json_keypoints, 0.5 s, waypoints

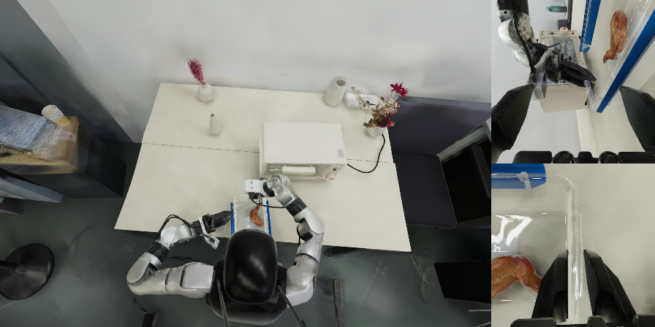R 308 8 48, -10 59 -80, 99 16 -1, 12. L 207 83 96, 47 -87 -15, -7 13 -99, 79. Camera 25 21 980, 42 2 -91, 9 -100 2
{"right": {"points": [320.1, -63.1, 143.9, 292.1, 5.6, 48.2, 323.5, 10.5, 47.9]}, "left": {"points": [150.8, 187.8, 113.6, 203.5, 89.9, 46.6, 210.9, 77.0, 144.9]}}

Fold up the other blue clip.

{"right": {"points": [320.3, -63.2, 143.8, 297.9, 6.5, 48.1, 317.6, 9.6, 47.8]}, "left": {"points": [150.6, 187.8, 115.2, 203.5, 89.6, 48.6, 211.0, 77.3, 147.1]}}
